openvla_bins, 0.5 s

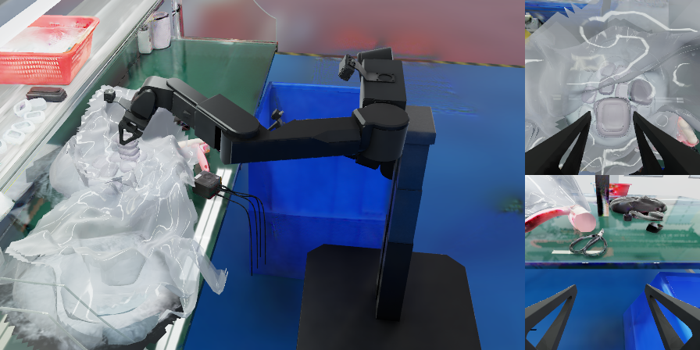R 2 -112 2116, -91 24 33, 14 -57 81, 99. L -378 -111 1684, -52 65 55, 11 -58 80, 61. Camera 1107, 0 -83 -56

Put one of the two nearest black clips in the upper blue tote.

128 128 128 128 128 128 255 137 109 110 127 128 128 158
